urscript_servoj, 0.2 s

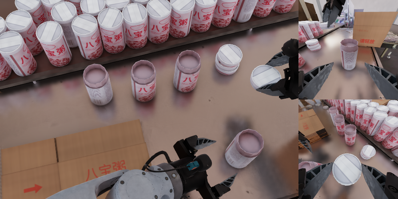R joints -1 2 -17 -101 51 25 45, 388 -325 156, 35 47 -81, 78 -63 -3, 64. L joints 49 -57 3 -111 -44 16 7, 249 -182 85, 19 -87 -45, -98 -22 0, 82. Camera 113 26 797, 41 -12 -90, -28 -96 0
servoj([-0.0176, 0.0280, -0.2936, -1.7695, 0.8973, 0.4355, 0.7781]) # right
rq_move(59) # right
servoj([0.8510, -0.9963, 0.0485, -1.9454, -0.7621, 0.2848, 0.1159]) # left
rq_move(1) # left

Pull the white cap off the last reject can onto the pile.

servoj([-0.0550, -0.0008, -0.3405, -1.7306, 1.0983, 0.4422, 0.4971]) # right
rq_move(184) # right
servoj([0.8505, -0.9946, 0.0478, -1.9482, -0.7619, 0.2852, 0.1163]) # left
rq_move(0) # left
